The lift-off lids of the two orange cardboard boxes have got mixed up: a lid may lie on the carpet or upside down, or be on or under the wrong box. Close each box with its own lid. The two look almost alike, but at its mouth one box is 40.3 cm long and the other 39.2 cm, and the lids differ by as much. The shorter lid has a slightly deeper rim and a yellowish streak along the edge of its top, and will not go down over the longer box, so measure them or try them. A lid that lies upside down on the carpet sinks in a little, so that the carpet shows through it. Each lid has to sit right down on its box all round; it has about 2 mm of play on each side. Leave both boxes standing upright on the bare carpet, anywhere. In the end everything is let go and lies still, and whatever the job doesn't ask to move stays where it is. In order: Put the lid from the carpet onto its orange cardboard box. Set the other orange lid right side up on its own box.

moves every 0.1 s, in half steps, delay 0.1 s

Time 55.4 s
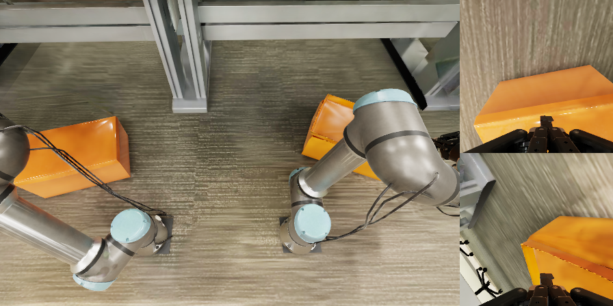C559 R693689378492558581448567447000 L268700369541591501494501600000

hold
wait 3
L510498507
L530488530500502504500
L568478563499506510500
L613464601499510516500
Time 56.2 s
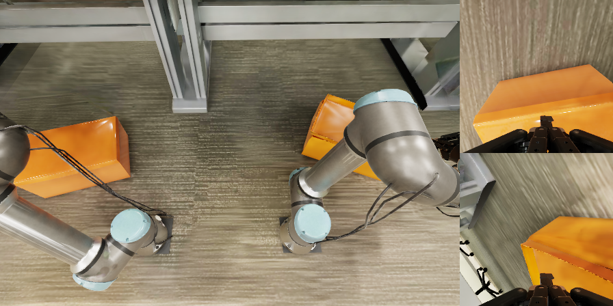C559 R693689378492558581448567447000 L269700371540592501494501600000

L665454631500512522500
L715446650502516526500
L680458618502512522500
L716458616506514525500
L751462607510516525500
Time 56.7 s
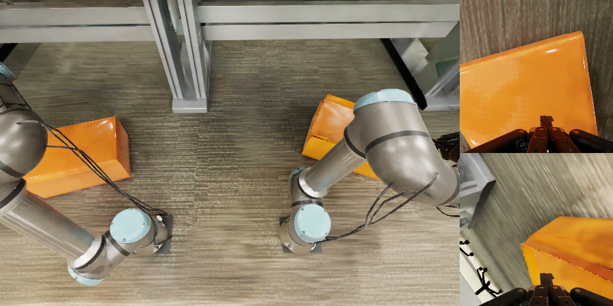C559 R693689378492558581448567447000 L295692391529596499501501600000

L707472581508512521500
L743476572512514521500
L771484552518516521500
L720490534515512517500
L745498516521514518500
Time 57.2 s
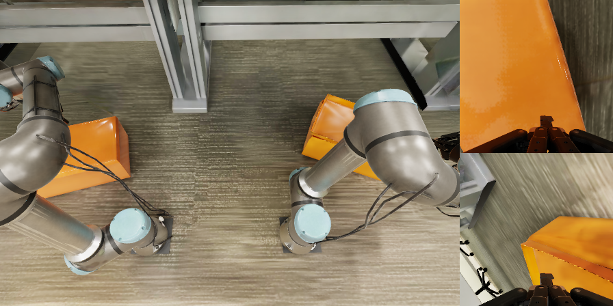C559 R693689378492558581448567447000 L327688402519598503508495600000

L757512493523514516500
L703514489519512511500
L715524472523512510500
L710536455526512506500
L711546439528512504500
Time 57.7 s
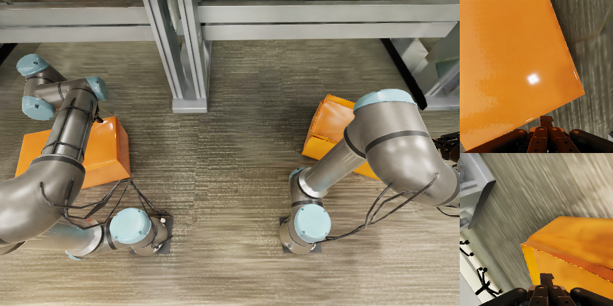C559 R693689378492558581448567447000 L365689402511598514516484597000

L700554431528512500500
L672556429526512498500
L637552436522510496500
L598542449516508497500
L561530466510506497500
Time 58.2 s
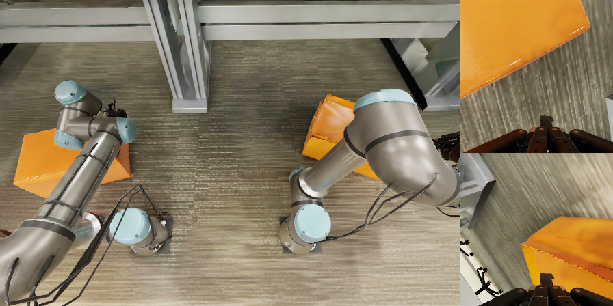C559 R693689378492558581448567447000 L390696393512596526521472594000

L534520480506504498500
L517512489
L508506495
L504504496
hold
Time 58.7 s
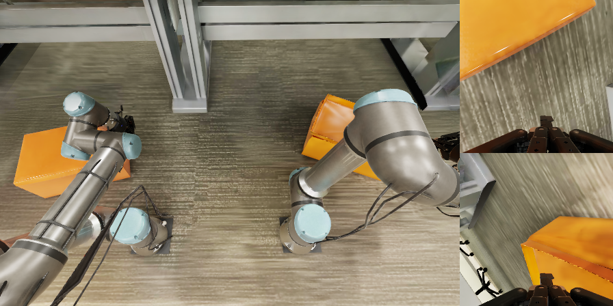C559 R693689378492558581448567447000 L396698390514595529523468592000

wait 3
L507498511
L525486540502502498500
L558468585506504496500
L604448636513506493500
L661432686519508489500
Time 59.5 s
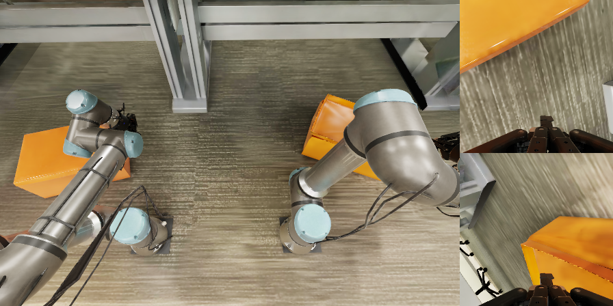C559 R693689378492558581448567447000 L399697394514594530523467592000

L641444659517508491500
L691438685519510487500
L650454637515508489500
L714450666517510485500
L671462625513508487500
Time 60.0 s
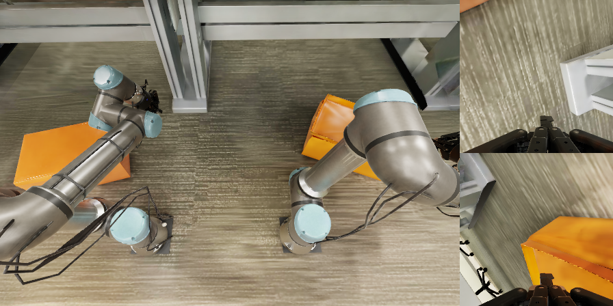C559 R693689378492558581448567447000 L422688419521590537525458587000

L749460653517512481500
L698472615513510485500
L783472633516514477500
L725480599511510483500
L813486605514514475500
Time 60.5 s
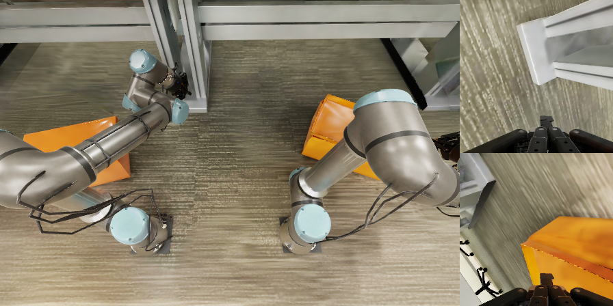C559 R693689378492558581448567447000 L459682441532584543526448582000

L747492576509510481500
L832502571512514473500
L759504547508512479500
L839516529508514473500
L762516515506512478500
